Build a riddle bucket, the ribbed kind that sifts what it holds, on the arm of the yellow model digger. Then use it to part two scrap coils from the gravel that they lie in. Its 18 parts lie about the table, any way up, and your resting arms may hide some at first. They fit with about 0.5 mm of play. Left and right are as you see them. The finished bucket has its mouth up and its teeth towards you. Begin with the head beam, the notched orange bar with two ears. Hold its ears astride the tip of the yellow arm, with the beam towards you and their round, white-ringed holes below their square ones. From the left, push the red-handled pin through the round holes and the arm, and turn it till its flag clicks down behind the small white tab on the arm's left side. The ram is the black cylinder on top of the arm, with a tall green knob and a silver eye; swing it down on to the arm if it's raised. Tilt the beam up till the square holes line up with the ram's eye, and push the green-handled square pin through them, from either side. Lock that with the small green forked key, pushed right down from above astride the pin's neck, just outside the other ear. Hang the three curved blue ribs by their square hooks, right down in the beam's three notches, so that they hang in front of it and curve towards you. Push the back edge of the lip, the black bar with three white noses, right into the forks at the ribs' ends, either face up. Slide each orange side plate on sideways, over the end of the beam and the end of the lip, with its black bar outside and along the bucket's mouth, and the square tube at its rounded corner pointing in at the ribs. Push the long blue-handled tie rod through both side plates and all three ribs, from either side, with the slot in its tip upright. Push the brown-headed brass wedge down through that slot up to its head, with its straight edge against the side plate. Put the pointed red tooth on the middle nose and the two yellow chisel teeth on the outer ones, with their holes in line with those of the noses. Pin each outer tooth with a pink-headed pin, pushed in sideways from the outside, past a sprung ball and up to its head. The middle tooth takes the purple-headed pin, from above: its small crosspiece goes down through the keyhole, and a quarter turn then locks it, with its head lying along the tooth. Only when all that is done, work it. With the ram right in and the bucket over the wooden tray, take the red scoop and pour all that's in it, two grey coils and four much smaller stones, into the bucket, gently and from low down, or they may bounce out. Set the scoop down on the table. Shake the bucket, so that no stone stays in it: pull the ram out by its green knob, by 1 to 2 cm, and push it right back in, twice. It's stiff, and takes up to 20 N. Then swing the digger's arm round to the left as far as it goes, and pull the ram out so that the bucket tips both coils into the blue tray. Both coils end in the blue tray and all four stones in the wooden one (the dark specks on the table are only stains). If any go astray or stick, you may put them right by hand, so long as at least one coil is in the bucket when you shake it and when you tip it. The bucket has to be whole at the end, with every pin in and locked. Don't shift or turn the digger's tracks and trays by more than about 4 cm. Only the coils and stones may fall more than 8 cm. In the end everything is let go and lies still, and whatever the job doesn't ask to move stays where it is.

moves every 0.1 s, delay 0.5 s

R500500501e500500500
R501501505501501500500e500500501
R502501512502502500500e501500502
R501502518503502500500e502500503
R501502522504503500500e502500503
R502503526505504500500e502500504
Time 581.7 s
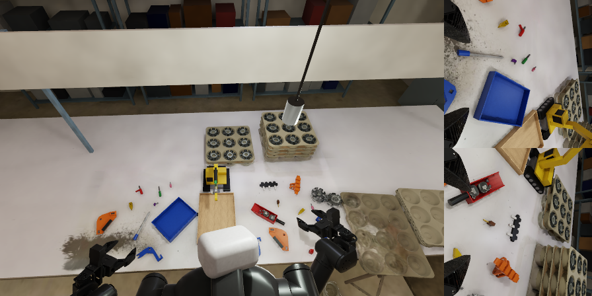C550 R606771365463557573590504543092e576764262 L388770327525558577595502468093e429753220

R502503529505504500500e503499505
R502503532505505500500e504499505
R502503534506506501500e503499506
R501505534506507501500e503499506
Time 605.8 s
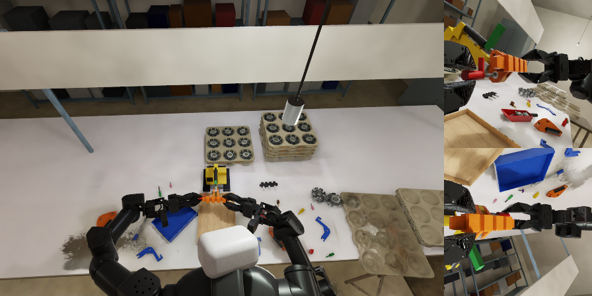C550 R501752375412522543497409542028e593758274 L473761381596510527501592461015e389719302

L505500499
L505500499
L505501499
L504501499
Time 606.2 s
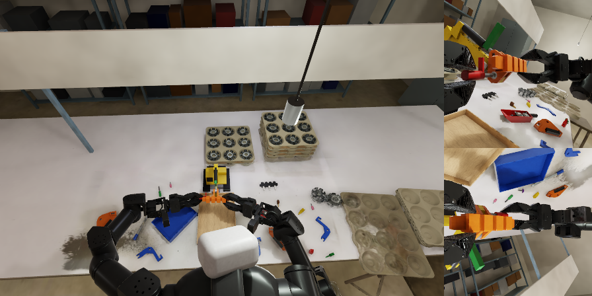C550 R501752375412522543497409542028e593758274 L474761381596510527501592461015e390720302

L502501499
L502500500
hold
hold
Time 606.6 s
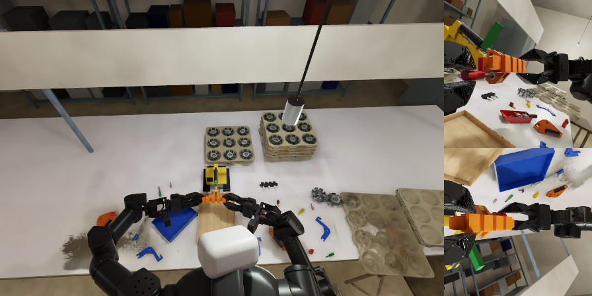C550 R501752375412522543497409542028e593758274 L476761381596510527501592461015e390720302

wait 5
L503500499
L505500498
L506499498
L504499498
L504499498
L504499498
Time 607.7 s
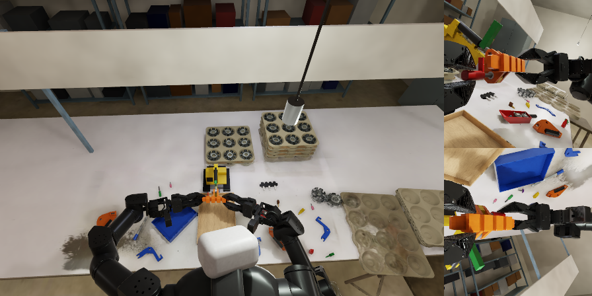C550 R501752375412522543497409542028e593758274 L477761381596510527501592461015e390720302

L504499498
L504499498
L504499498
L505499498
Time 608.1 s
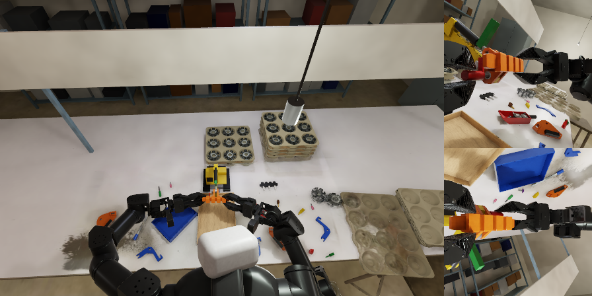C550 R501752375412522543497409542028e593758274 L479761381596511527501592461015e390720301

L505499498
L505499498
L505499498
L505499498
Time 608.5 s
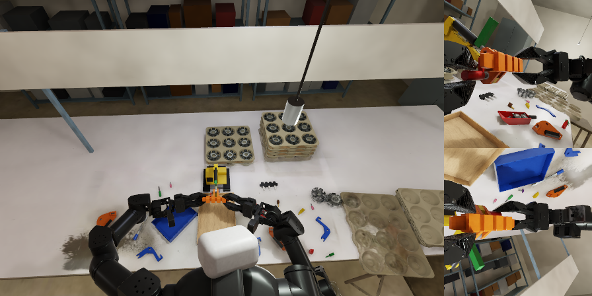C550 R501752375412522543497409542028e593758274 L481761381596511528501592461015e390720301

L505499498
L506499498
L505499498
L503499498
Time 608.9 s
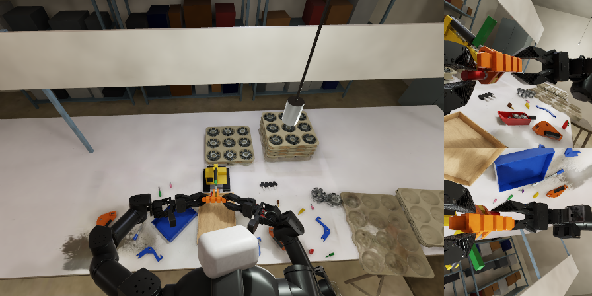C550 R501752375412522543497409542028e593758274 L482761381595511528501592461015e390720301

L503499498
L503499498
L503499498
L503499498
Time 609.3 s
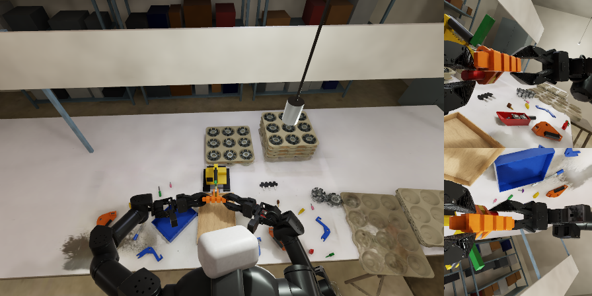C550 R501752375412522543497409542028e593758274 L483761381595511528501592461015e390720302

L503499498
L503499498
L503499498
L503499498
L503499498
L503499498
L503499498
L503499498
L502499498494501499490
L502500499489501499490
L501500499485501500490
L500500499482500501490
L500500499481500501490
L500500500482500500490
L500500500482500500490
L500500500481500500490
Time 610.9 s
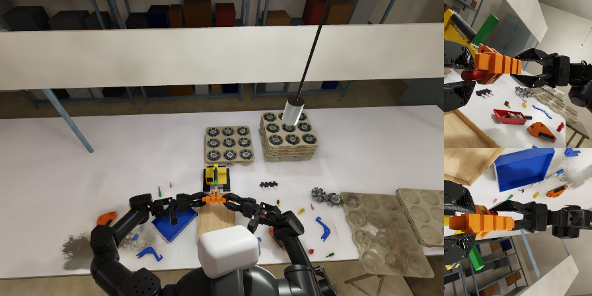C550 R501752375412522543497409542028e593758274 L483761381596513526502587451015e390720302

L500499500481500501490
L500499500482500501490
L500499500482500500490
L500499500482500500490
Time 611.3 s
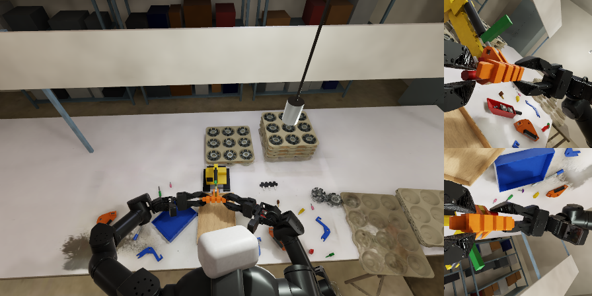C550 R501752375412522543497409542028e593758274 L483761381596519522503570429015e389718302

L500499500482500500490
L500499500481501500490
L500499500489501500490
hold
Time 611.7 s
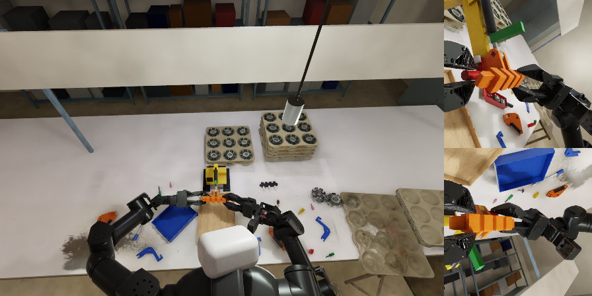C550 R501752375412522543497409542028e593758274 L483761381596524516503547412015e388715302

hold
hold
L500500501501500500522
L500500501501500500522
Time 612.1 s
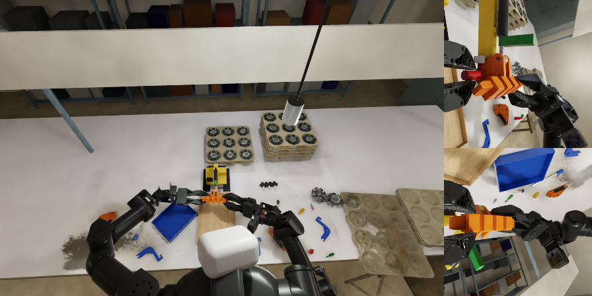C550 R501752375412522543497409542028e593758274 L483761381596526509503523403015e388714304

L500500500500500500519
L499500500500500501508
hold
hold
L498501500
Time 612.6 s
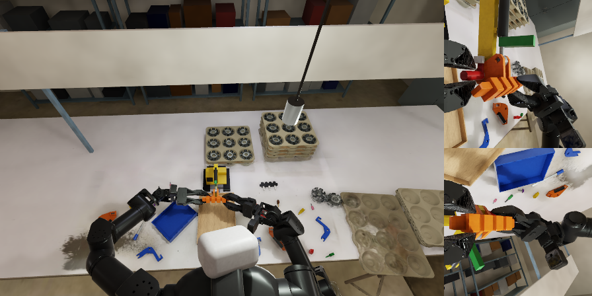C550 R501752375412522543497409542028e593758274 L484761381596526508503522403022e388713304

L498501500
hold
hold
hold
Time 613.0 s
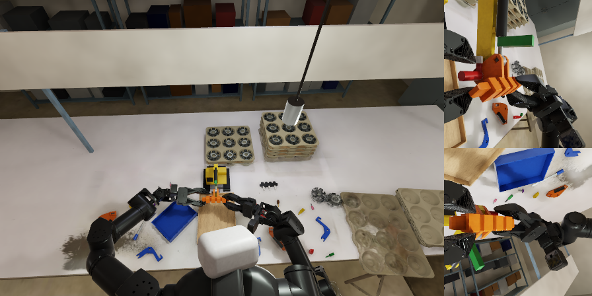C550 R501752375412522543497409542028e593758274 L484760381596526508502522403035e389713304

hold
L492498500e498497498
L477494499e493490496
L472493499e492488495
L482497501e495493497
L495500500
hold
